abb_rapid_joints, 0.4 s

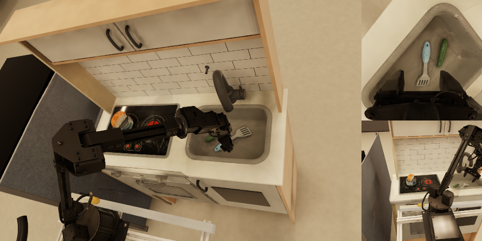R joints -48 40 -2 20 53 -16, 292 -257 121, 17 18 -97, 68 69 25, 51. Camera 24 -500 767, 39 46 -80, 25 -88 -40
MoveAbsJ [-47.5,39.9,-1.7,19.9,53.0,-16.0], vmax, fine, tool0;
g_MoveTo 51.3;

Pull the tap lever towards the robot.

MoveAbsJ [-58.7,57.2,-28.0,48.0,68.9,-9.2], vmax, fine, tool0;
g_MoveTo 52.0;
